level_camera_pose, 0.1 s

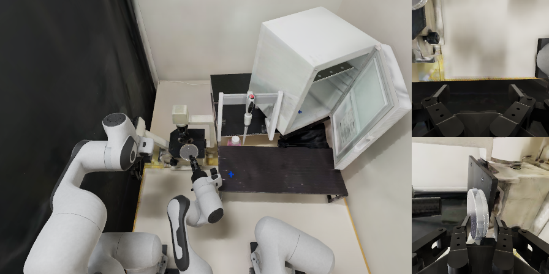R -96 979 510, -33 31 89, 11 95 -29, 35. L -301 864 418, -1 100 -3, -1 -3 -100, 85. Camera 1177, -2 83 55, 100 3 0
R476745378467531589511595471035 L425716355499600497499497400085

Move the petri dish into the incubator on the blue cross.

R477745378467531589511595471013
